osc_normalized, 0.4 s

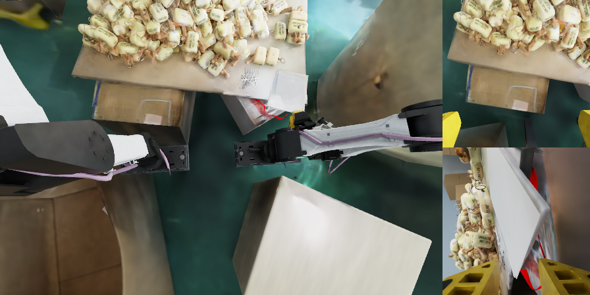R 154 -337 20, 92 17 -34, -33 -6 -94, 31. L 279 233 439, 45 2 -89, 2 -100 -1, 94. Camera -65 -4 736, 15 -4 -99, -7 -100 3

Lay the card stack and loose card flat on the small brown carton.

[0.182, 0.048, -0.068, 0.007, 0.004, 0.034, 0.34, 0.000, 0.000, 0.000, 0.000, 0.000, 0.000, -1.00]
